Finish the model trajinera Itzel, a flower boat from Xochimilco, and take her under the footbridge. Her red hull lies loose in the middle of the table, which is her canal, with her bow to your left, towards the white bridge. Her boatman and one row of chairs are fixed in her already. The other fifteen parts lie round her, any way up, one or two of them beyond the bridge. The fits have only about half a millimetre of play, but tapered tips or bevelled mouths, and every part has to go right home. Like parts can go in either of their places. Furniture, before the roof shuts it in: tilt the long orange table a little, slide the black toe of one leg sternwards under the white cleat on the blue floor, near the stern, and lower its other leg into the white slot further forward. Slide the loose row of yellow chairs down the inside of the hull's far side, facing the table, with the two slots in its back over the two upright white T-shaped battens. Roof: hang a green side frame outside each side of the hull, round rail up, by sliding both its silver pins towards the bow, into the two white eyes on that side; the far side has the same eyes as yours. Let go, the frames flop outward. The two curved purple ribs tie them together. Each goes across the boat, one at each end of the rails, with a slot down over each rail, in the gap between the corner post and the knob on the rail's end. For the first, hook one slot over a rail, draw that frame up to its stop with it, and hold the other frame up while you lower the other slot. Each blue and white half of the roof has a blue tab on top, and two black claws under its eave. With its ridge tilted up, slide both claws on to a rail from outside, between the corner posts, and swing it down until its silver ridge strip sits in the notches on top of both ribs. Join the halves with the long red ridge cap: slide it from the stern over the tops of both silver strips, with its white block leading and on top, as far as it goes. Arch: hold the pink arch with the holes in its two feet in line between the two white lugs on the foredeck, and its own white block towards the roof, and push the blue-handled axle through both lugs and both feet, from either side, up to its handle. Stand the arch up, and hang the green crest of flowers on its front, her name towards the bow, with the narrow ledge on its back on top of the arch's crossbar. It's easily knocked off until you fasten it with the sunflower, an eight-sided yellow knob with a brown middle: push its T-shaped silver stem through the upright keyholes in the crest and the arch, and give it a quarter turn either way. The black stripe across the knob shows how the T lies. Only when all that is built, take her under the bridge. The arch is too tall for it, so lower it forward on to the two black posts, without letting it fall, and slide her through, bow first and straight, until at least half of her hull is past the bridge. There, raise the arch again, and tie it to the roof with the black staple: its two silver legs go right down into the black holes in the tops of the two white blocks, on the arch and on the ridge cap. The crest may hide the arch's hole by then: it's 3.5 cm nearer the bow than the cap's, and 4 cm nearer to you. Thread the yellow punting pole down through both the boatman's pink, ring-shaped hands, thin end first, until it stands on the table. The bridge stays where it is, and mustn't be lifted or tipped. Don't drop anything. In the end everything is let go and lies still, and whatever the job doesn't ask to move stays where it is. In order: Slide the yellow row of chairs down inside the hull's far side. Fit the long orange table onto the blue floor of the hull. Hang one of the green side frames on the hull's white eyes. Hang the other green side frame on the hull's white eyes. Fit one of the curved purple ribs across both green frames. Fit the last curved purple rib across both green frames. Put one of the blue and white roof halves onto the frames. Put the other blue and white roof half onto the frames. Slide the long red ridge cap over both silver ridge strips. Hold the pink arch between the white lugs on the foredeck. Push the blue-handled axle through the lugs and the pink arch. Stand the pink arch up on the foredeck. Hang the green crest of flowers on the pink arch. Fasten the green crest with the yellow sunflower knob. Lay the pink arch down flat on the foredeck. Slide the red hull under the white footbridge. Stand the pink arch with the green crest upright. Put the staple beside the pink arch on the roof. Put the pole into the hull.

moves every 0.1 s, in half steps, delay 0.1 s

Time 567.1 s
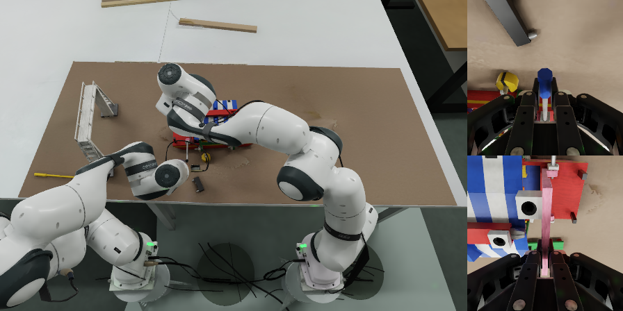C563 R457736420498594533400501491009e555668327 L458767369502588547400505493016e384654267

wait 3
L499502507
L498504514504500501490
L500506521
L502508525507498501490
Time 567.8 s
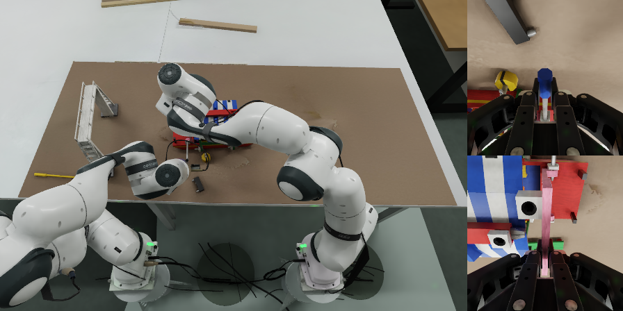C563 R457736420498594533400501491009e555668327 L458767370501588548400505494016e386653268

L502506531
L502506534
L501504538e527484539
L500504540e521484545
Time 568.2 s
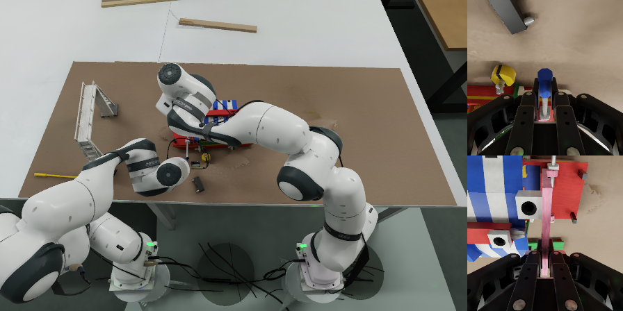C563 R457736420498594533400501491009e555668327 L457767375500586551400504494016e391652269

L501504541
L500504543
L501504533
L500504527
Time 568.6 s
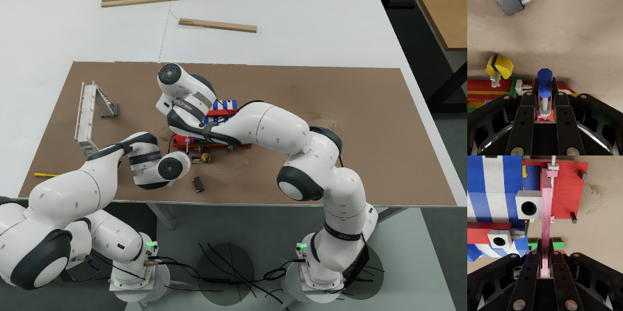C563 R457736420498594533400501491009e555668327 L457767380500586551400503494016e394650274

L500504524
L500502524
L500502518
L501502517
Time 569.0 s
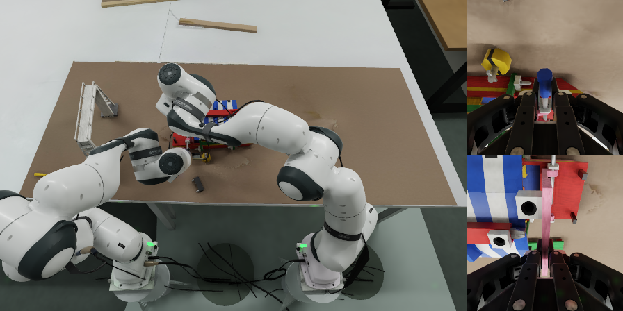C563 R457736420498594533400501491009e555668327 L457768384500586551400503494016e397649278

L500502516
L500502518
L498502520
L500502516e493496523
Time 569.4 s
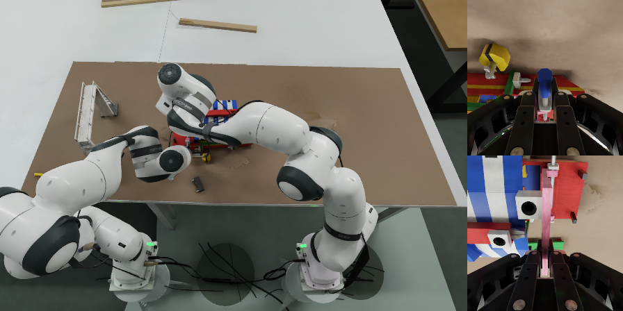C563 R457736420498594533400501491009e555668327 L457768386500586551400503493016e398648280

L499502510e491498519
L502500504
hold
hold
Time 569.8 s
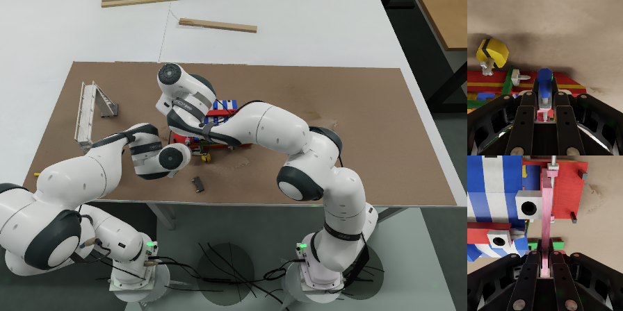C563 R457736420498594533400501491009e555668327 L457768388500586551400503494016e398648282

hold
hold
hold
hold
